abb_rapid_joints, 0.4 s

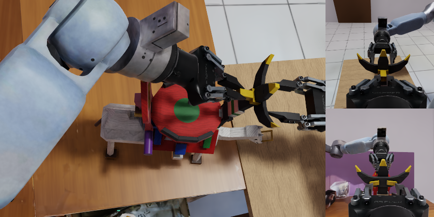R joints -21 46 -18 68 64 14 -71, 518 -74 299, 9 99 12, 100 -9 -1, 50. L joints -13 -49 42 -80 -46 20 64, 522 -16 316, -7 -84 -54, -100 8 1, 13. Camera 294 213 872, 34 -16 -93, -6 -99 14
T_ROB_R: MoveAbsJ [-21.1,46.2,-17.9,68.4,64.2,13.9,-71.4], vmax, fine, tool0;
T_ROB_R: g_MoveTo 50.3;
T_ROB_L: MoveAbsJ [-13.1,-48.7,41.6,-79.7,-46.3,19.6,64.4], vmax, fine, tool0;
T_ROB_L: g_MoveTo 13.4;

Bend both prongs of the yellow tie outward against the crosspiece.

T_ROB_R: MoveAbsJ [-20.4,46.2,-18.2,69.7,63.3,13.0,-70.3], vmax, fine, tool0;
T_ROB_R: g_MoveTo 48.1;
T_ROB_L: g_MoveTo 0.0;
